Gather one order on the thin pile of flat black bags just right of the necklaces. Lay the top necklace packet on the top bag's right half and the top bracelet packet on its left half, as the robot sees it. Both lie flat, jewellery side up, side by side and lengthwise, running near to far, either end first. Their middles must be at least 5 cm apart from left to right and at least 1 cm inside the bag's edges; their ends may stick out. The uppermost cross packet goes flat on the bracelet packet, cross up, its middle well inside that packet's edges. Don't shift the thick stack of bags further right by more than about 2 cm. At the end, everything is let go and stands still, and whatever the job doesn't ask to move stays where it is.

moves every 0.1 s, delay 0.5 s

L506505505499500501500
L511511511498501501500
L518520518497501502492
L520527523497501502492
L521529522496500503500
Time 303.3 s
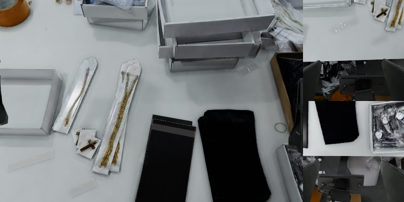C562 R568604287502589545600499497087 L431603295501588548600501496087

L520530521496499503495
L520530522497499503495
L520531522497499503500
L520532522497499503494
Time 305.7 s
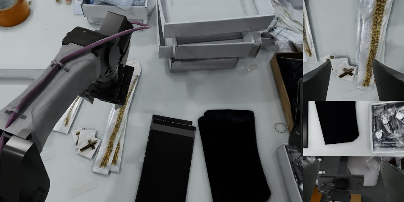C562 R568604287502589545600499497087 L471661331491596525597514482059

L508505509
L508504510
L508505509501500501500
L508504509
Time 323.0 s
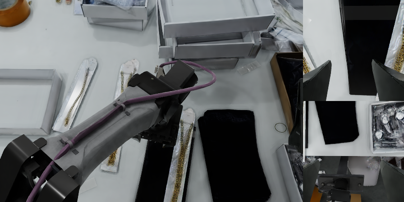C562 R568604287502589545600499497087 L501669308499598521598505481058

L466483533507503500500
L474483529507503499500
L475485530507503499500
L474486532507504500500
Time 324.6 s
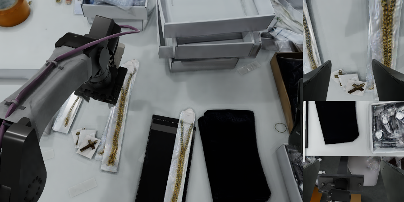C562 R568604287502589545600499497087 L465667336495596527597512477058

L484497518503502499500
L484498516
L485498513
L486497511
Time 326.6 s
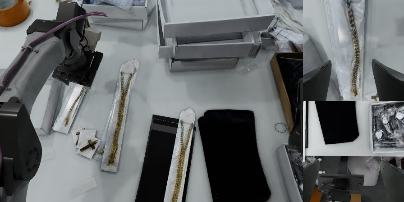C562 R568604287502589545600499497087 L448671351496595529596511475058

L495510495498499501500
L494512494
L494515493497499501500
L496516493496499501500
L497517493496500501500
L498516494496500501500
L498515494496500501500
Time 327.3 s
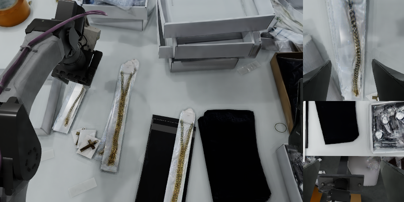C562 R568604287502589545600499497087 L447670351497595530596511475058

L498515494497499501500
L498513494497499501500
L498510494
L498510495
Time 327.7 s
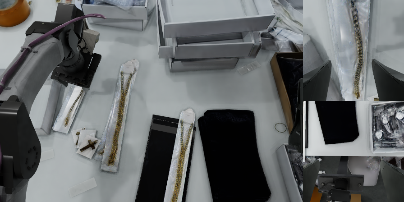C562 R568604287502589545600499497087 L446673350496596528596511475058

L498509495
L498509495
L498508495
L498508495
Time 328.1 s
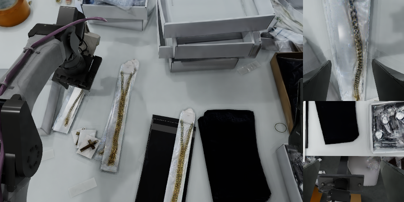C562 R568604287502589545600499497087 L446675350496596526596511475058

L498506496
L498504498
L499502499
L499502499
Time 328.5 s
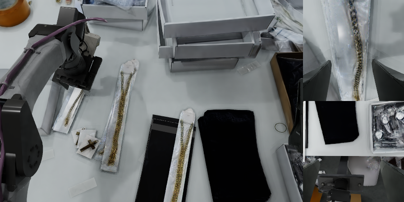C562 R568604287502589545600499497087 L446676349496597525596511475058

L499502499
L499502499
L499502499
L499502499
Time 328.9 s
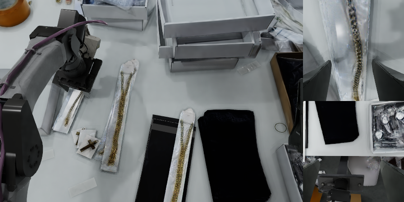C562 R568604287502589545600499497087 L446677349496597524596510475058

L499502499
L499502499
L499502499
L499502499
L500502499501500504500
L500501499502500507500
L500501499501499507500
L498501499500499507500
L498502499500500506500
L498502499500500505500
L499502499500500505500
L499502499500500504500
L499502499500500504500
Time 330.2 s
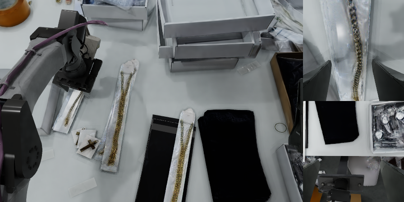C562 R568604287502589545600499497087 L446677349494596526596512475058

L499502499500500504500
L500502499500500504500
L500502499500500504500
L500502499500500504500
L500502499500501504500
L500502499500501504500
L500502499500501504500
L500502499500500504500
L500502499500500504494
L499502499500500504494
L499502499500501504488
L498502499499501504488
L498501499499501504488
L498501499499501504493
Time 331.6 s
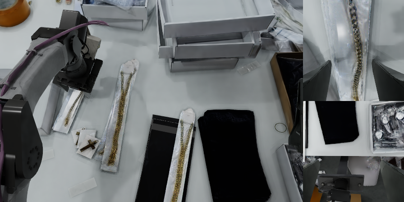C562 R568604287502589545600499497087 L446677349493596526596513476057

L499501499499501504494
L499501499499501503494
L499501499499501502504
hold
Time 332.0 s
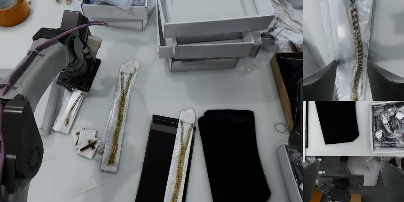C562 R568604287502589545600499497087 L447677349493596527596514476043

hold
hold
hold
hold
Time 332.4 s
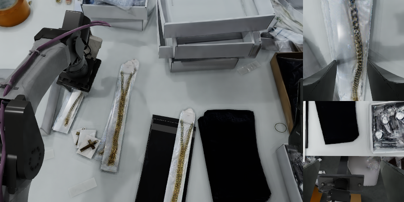C562 R568604287502589545600499497087 L446677349490596527596516476043

hold
hold
L501494501501500499500
L501488502503500499500
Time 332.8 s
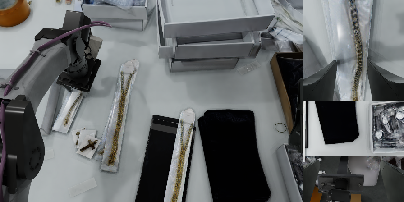C562 R568604287502589545600499497087 L446677349490596527595517476043

L502478505506500499500
L502469505507500498500
L502458506510500498500
L502446508512500498500
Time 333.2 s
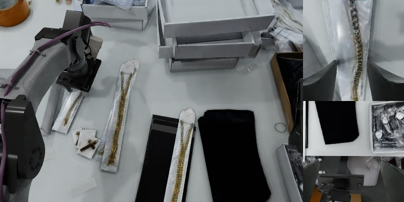C562 R568604287502589545600499497087 L446677349489596527595518475043

L509444501512499497500
L517443496511499495500
L526450487510499493500
L537459479508499492500
L543465475507498491500
L545467477508497490500
L543466478508496489500
L543466477508496489500
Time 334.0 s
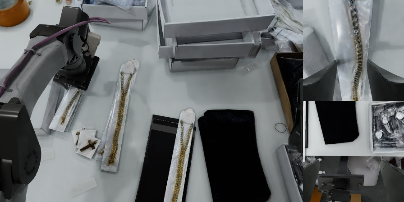C562 R568604287502589545600499497087 L446671347488595529595519476043

L533467487509497490500
L534469486508497489500
L536470482508496489500
L542471476507496488500
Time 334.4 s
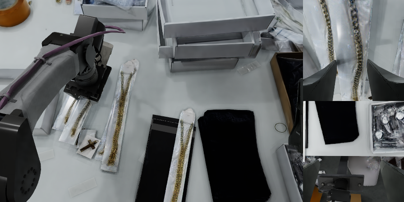C562 R568604287502589545600499497087 L456670337490596526595516475043

L536470484507497489500
L535470484507497488500
L536472480506496488500
L542472474506496487500
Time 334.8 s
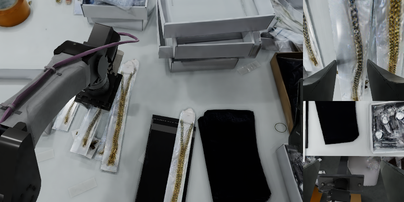C562 R568604287502589545600499497087 L464669330492596526596514476043

L537472483507497488500
L536473482506497488500
L537476480506497488500
L541478474505497488500
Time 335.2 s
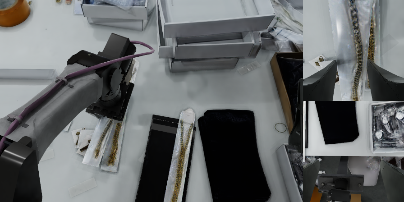C562 R568604287502589545600499497087 L472668323494597525597512477043

L535476481506497488500
L534478482506496489500
L536480479506496489500
L539483475506497490500
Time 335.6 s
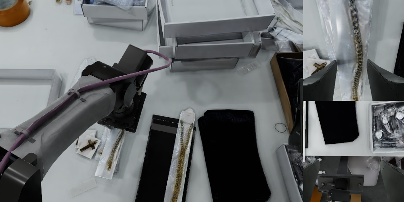C562 R568604287502589545600499497087 L481668316496597525597509477043

L533482480506497491500
L527481485506496491500
L523481490506495491500
L522482490506496492500
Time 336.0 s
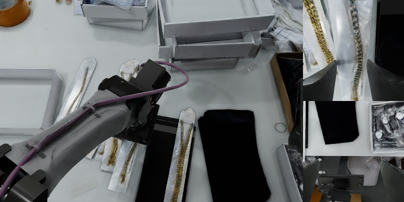C562 R568604287502589545600499497087 L490669308499597524597507477043

L522482490506497492500
L518482493506497492500
L513484496505497493500
L510485499504497493500
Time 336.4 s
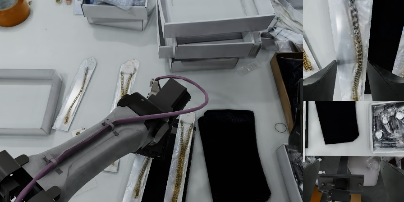C562 R568604287502589545600499497087 L498671301500597524597506477043

L508487500503498494500
L508490499502498495500
L507493499502498495500
L507494498501498496500
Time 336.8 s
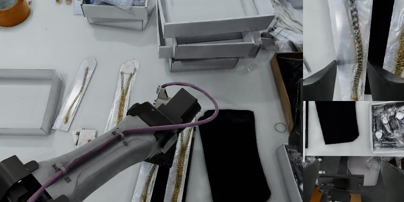C562 R568604287502589545600499497087 L502673298500597525597506478043

L507494498501498496500
L508493498501498495500
L508491499502499495500
L508490499502499495500
L508490499502499495500
L508490499502499495500
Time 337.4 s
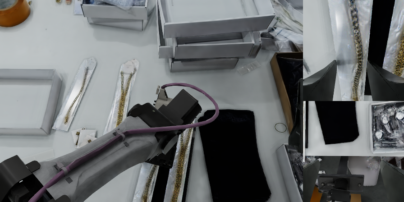C562 R568604287502589545600499497087 L502673298499597525597506479043

L508490499502499495500
L506491499502499495500
L505491499501499496500
L504490499501500496500
L503492500
L502495500
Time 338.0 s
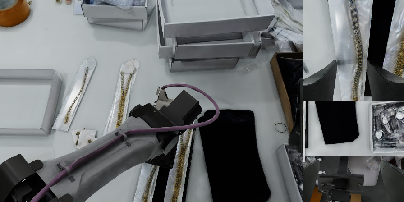C562 R568604287502589545600499497087 L502674297499597525598506479043

hold
hold
hold
hold
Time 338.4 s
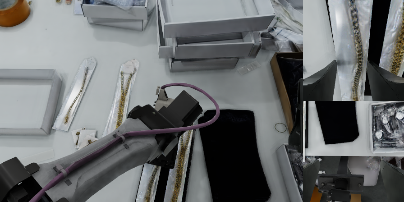C562 R568604287502589545600499497087 L503672297501596527598504480043

L499505500499500502500
L498507499
L498510499498500503500
L498511498497500503500
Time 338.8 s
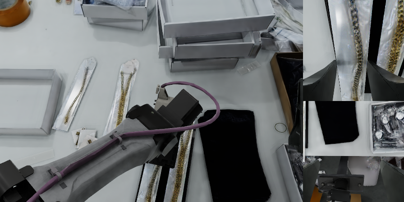C562 R568604287502589545600499497087 L503671297503596527598503480043

L498514498497500503500
L497516497496500504500
L497517497496500504500
L497517497496500504500
L497515497497500503500
L498513498497500503500
L497513498497500503500
L498512498497500503500
L498513498497500503500
L498510498497500503500
L499505499
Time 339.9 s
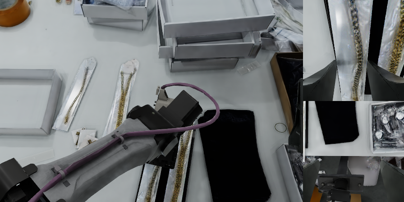C562 R568604287502589545600499497087 L503672297502597526598503480043

hold
hold
hold
L501499501
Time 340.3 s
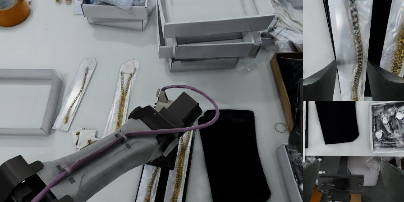C562 R568604287502589545600499497087 L503675296501597524598504480043

L501499501
hold
L501499501501500499516
L501499501501500499516
L500500500500500500511
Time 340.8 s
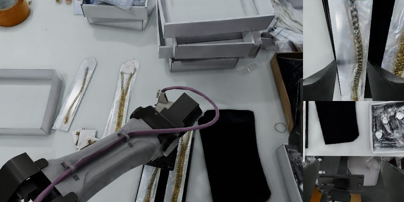C562 R568604287502589545600499497087 L503676296500597523598505480043

hold
hold
hold
L501492501502500498500
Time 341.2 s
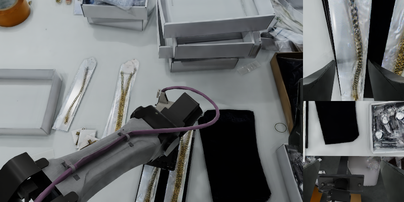C562 R568604287502589545600499497087 L503676296500597523598505480052

L503485503504500497500
L504475504506500495500
L505465506508500492500
L498463507506502493500
L490467507503504495500
L475477508499508499500
L463483514496510501500
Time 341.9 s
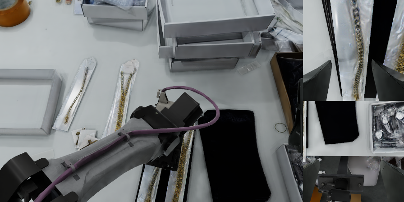C562 R568604287502589545600499497087 L503676296500597523598505480058

L461483516497512500500
L462484517498513499500
L462485516498515499500
L460486515497515500500
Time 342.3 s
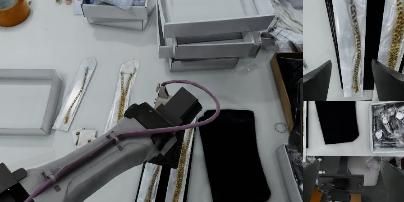C562 R568604287502589545600499497087 L502669297504597525597502478058

L459490516499512499500
L461493517502509498500
L463496514503506498500
L470497509503504498500
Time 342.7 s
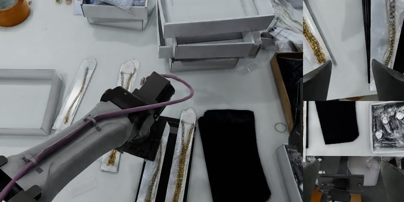C562 R568604287502589545600499497087 L489669300502599517595503470058

L474496505503504498500
L478495505503503498500
L479494505503502498500
L482494505503502498500
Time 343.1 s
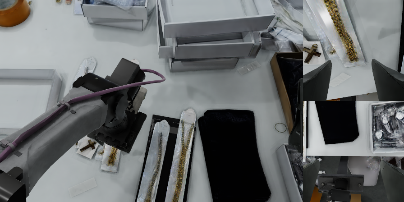C562 R568604287502589545600499497087 L476669305502599512592503462058

L484494503503502498500
L486494503503501498500
L487494502503501498500
L487494503503501498500
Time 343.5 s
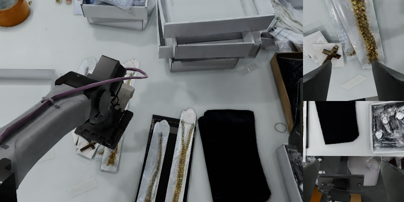C562 R568604287502589545600499497087 L469671307503599512592502460058

L487494503503501498500
L489493502503501498500
L492493501503500499500
L494493500503500499500
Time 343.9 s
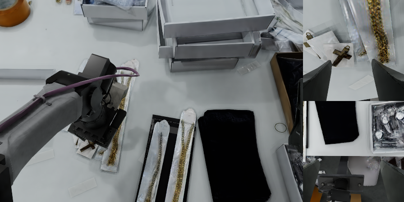C562 R568604287502589545600499497087 L465672308503599512591502459058

L495493500503500499500
L495493500503500499500
L495492501503500499500
L496493501503500499500
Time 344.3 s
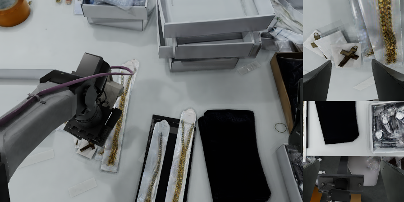C562 R568604287502589545600499497087 L462672308504599512591502459058

L497495501
hold
hold
hold
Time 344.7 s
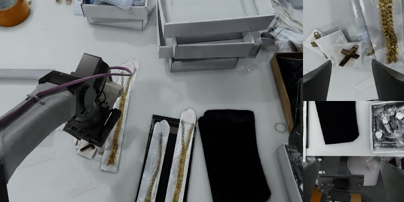C562 R568604287502589545600499497087 L462672308504599512591502459058

hold
hold
L499506500498499500500
L497510500496499501500
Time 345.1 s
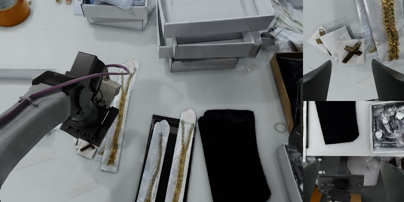C562 R568604287502589545600499497087 L461670309504599515591502459058

L497512500495499501500
L498514499495500501500
L499517498494500501500
L499517498494500501500
L500517498494500502500
L500516498494500502500
L500514498495500502500
